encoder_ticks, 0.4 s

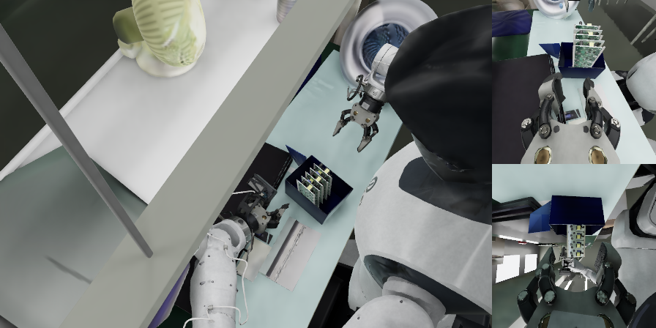R joints -59 20 28 -125 129 39 9, 223 -276 164, 11 66 -74, -98 17 1, 79. L joints 19 -49 7 -90 46 -45 12, 312 -19 161, -26 -89 -38, -97 25 6, 36. Camera 169 409 1187, 23 -42 -88, -87 -49 0
1380,2279,2363,625,3521,2491,2149,79,2259,1486,2129,1019,2568,1538,2184,36

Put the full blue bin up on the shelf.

1327,2308,2379,730,3434,2521,2298,80,2250,1257,2122,1208,2500,1550,2113,26
